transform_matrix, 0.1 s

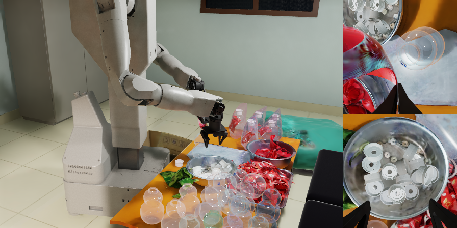R 464 -155 188, -4 16 -99, 88 47 4, 71. L 399 75 210, 25 -44 -86, -68 56 -48, 2. Base. Camera 525 -1786 935, -15 93 -34, 99 16 0
right matrix: -0.472 0.881 -0.045 0.464 0.867 0.473 0.159 -0.155 0.161 0.036 -0.986 0.188; gripper: 0.071
left matrix: -0.692 -0.676 0.253 0.399 -0.704 0.557 -0.440 0.075 0.157 -0.483 -0.862 0.210; gripper: 0.002
base: 0.000 0.000 0.000

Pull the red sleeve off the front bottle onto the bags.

right matrix: -0.403 0.914 -0.045 0.467 0.898 0.405 0.170 -0.168 0.174 0.028 -0.984 0.186; gripper: 0.066
left matrix: -0.708 -0.642 0.294 0.420 -0.701 0.591 -0.400 0.078 0.083 -0.489 -0.868 0.211; gripper: 0.000
